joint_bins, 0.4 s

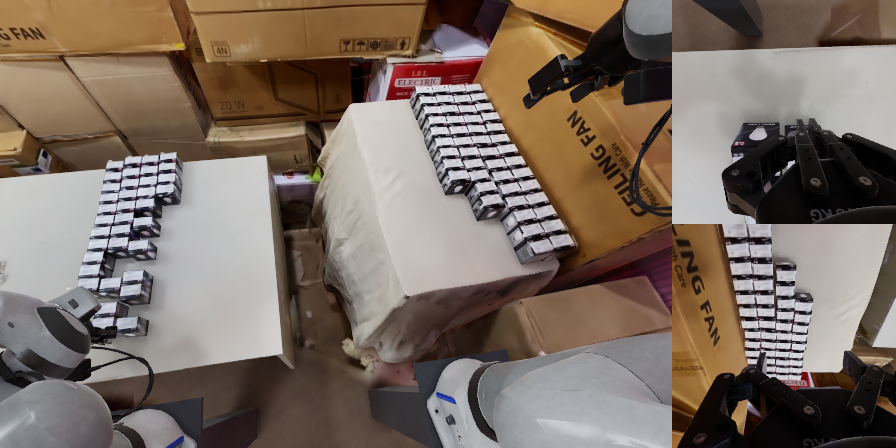R joints 8 -29 -26 -142 -10 129 -14, 441 -447 532, 24 2 -97, -7 100 0, 88. L joints 43 50 -6 -154 -10 204 50, 240 488 38, 1 0 -100, 3 100 0, 9. Camera 65 4 914, 43 -13 -89, -15 -99 7

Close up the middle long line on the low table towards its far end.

128 128 128 128 128 128 128 255 110 125 127 144 116 110 121 30
